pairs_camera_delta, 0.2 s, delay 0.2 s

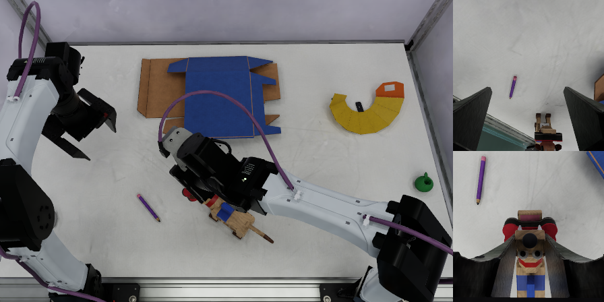R -70 66 779, -53 -6 84, 60 -73 33, 32. L -307 -24 820, -9 37 93, 57 -74 35, 87. Camera 869, -1 -42 -91

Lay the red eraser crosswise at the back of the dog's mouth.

R: position x=-4 y=-1 z=+7 rotation rx=-7.4 ry=+8.0 rz=-3.6 grip=-6 | L: position x=-27 y=-16 z=-4 rotation rx=+2.1 ry=-2.0 rz=+1.8
